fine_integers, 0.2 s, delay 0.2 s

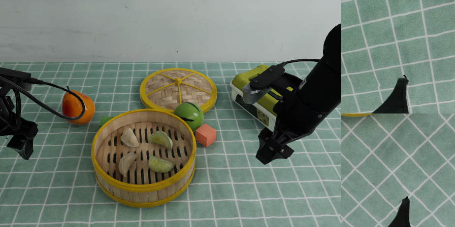R 350 -167 124, 14 20 -97, 72 -69 -4, 70. L 359 309 118, 12 7 -99, -22 -97 -10, 69. Camera 11 27 510, 74 -2 -67, -2 -100 1
34951,-16683,12411,-27565,-11710,-3142,6968,35950,30890,11834,-30323,3421,-1774,6916

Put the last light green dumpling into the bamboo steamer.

done
